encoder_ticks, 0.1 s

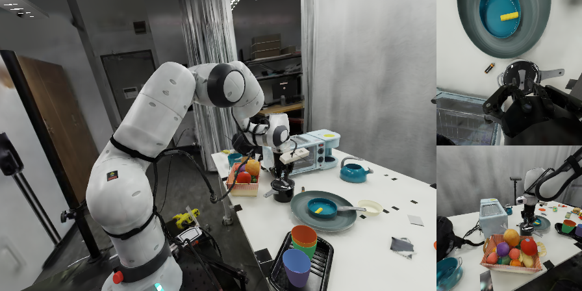R joints 3 44 11 -97 -12 141 -61, 656 150 102, 0 -1 -100, -99 13 0, 37. Camera 52 -434 607, 41 86 -31, 86 -48 -17
2078,2545,2174,947,1906,3647,1349,37

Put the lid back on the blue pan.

2076,2544,2176,945,1908,3644,1346,34
